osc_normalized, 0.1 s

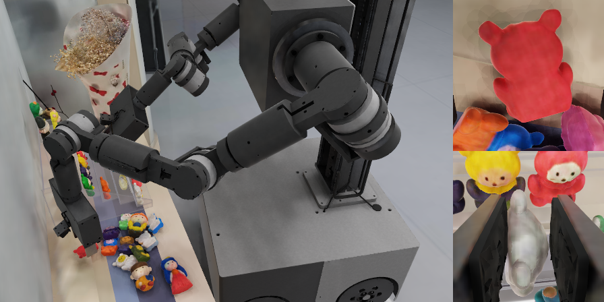R 555 -25 154, 71 2 -70, 10 -99 7, 17. L 601 207 43, 4 -7 -100, 47 -88 8, 59. Base. Head 0 55. Camera 387 914 829, -14 -77 -62, -98 18 0

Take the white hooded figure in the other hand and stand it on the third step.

[-0.002, 0.007, -0.020, 0.000, 0.000, 0.000, 0.70, 0.006, 0.000, -0.010, -0.001, -0.004, 0.002, -0.39, 0.000, 0.000, 0.000, 0.000, 0.000]
